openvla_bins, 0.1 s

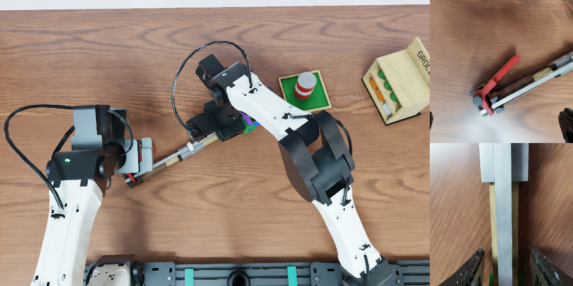R 12 -28 945, -15 42 90, -48 -82 31, 34. L -199 20 793, 3 -8 100, 100 -3 -4, 93. Camera 905, -4 -33 -94

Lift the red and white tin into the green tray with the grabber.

128 124 119 129 127 129 96 128 128 128 128 128 128 255
